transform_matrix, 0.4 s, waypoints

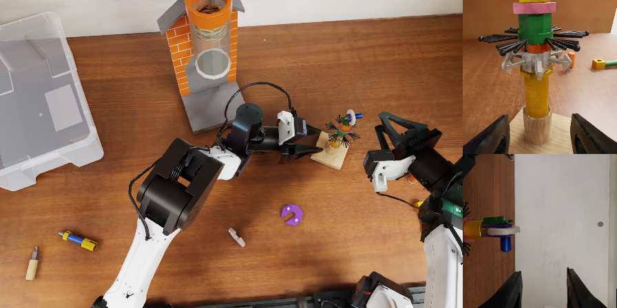R 318 -284 241, 88 41 -24, 26 2 97, 31. L 363 -199 73, -8 -99 -7, -100 8 0, 43. Camera 23 29 893, 37 -3 -93, -8 -100 0
right matrix: -0.397 0.261 0.880 0.318 0.913 0.016 0.407 -0.284 0.093 0.965 -0.245 0.241; gripper: 0.031
left matrix: -0.003 -0.996 -0.084 0.363 -0.070 0.084 -0.994 -0.199 0.998 0.003 -0.070 0.073; gripper: 0.043

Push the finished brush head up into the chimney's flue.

right matrix: -0.396 0.263 0.880 0.318 0.913 0.015 0.407 -0.284 0.094 0.965 -0.246 0.241
left matrix: -0.018 -0.996 -0.084 0.364 -0.058 0.085 -0.995 -0.200 0.998 -0.013 -0.059 0.078
